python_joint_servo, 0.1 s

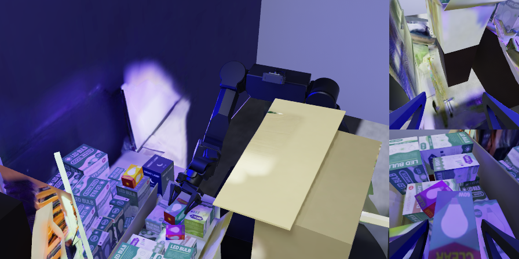R joints -52 1 20 -67 -3 -30 62, 806 -169 276, 83 -19 -53, -23 -97 0, 69. L joints -11 -22 -48 136 -6 27 -53, 377 57 172, 82 -36 -45, -41 -91 -1, 74. Torso joints 140. Base. Camera 1877 348 1427, -76 -32 -56, -39 92 0
right.servo_j([-0.901, 0.019, 0.356, -1.167, -0.048, -0.520, 1.075])
right.gripper.move(0.069)
left.servo_j([-0.184, -0.380, -0.840, 2.381, -0.112, 0.475, -0.923])
left.gripper.move(0.074)
torso.move(0.140)
base.move(0.000, 0.000, 0.000)

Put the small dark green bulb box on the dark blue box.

right.servo_j([-0.902, 0.019, 0.357, -1.167, -0.049, -0.520, 1.075])
right.gripper.move(0.059)
left.gripper.move(0.075)
